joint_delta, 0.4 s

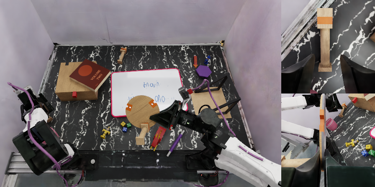R joints 47 33 18 19 -22 46, 125 -43 260, 37 93 6, 69 -23 -69, 5. L joints 38 72 32 -7 -3 -4, 238 498 63, 50 45 -74, 68 -74 1, 48. Camera -168 12 930, 51 -1 -86, 0 -100 1

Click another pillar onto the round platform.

R498497491518478501495 L511520482553510513501
